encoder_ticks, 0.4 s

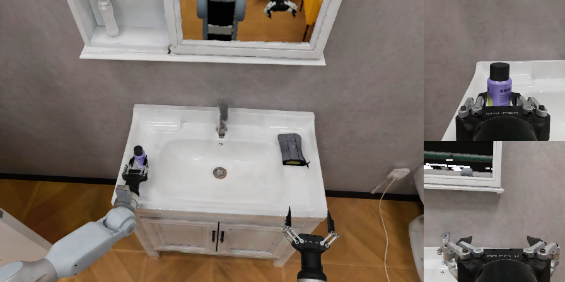R joints -113 75 39 142 14 -1 10, 392 -275 241, 100 -6 5, -6 -100 4, 101. L joints 31 -40 39 -83 -62 -19 -32, 671 298 12, 98 0 -17, 0 -100 0, 44. Camera 38 -25 1051, 57 3 -82, 6 -100 0
764,2907,2486,3660,2204,2038,2157,101,2399,1588,2487,1101,1341,1830,1688,44

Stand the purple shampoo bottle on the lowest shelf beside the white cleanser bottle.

764,2907,2486,3660,2204,2038,2157,101,2386,1617,2476,1047,1329,1864,1671,0
